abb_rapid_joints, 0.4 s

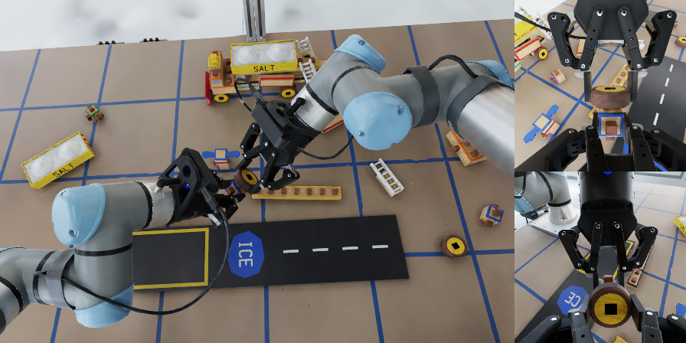R joints 99 -73 99 -95 -46 -120, 446 20 193, -38 65 -66, 87 50 -1, 52. L joints -95 -88 -138 -16 56 46, 430 49 174, 34 -59 -73, -87 -50 -1, 32. Camera 197 -27 807, 40 4 -92, -3 -100 -6
T_ROB_R: MoveAbsJ [98.9,-72.7,99.0,-94.7,-45.6,-119.9], vmax, fine, tool0;
T_ROB_R: g_MoveTo 51.7;
T_ROB_L: MoveAbsJ [-95.3,-88.2,-137.6,-15.5,56.5,45.7], vmax, fine, tool0;
T_ROB_L: g_MoveTo 31.8;

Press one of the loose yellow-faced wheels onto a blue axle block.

T_ROB_R: MoveAbsJ [99.1,-72.6,99.4,-95.4,-45.5,-119.6], vmax, fine, tool0;
T_ROB_R: g_MoveTo 11.3;
T_ROB_L: MoveAbsJ [-95.3,-88.2,-137.6,-15.6,56.5,45.7], vmax, fine, tool0;
T_ROB_L: g_MoveTo 0.0;
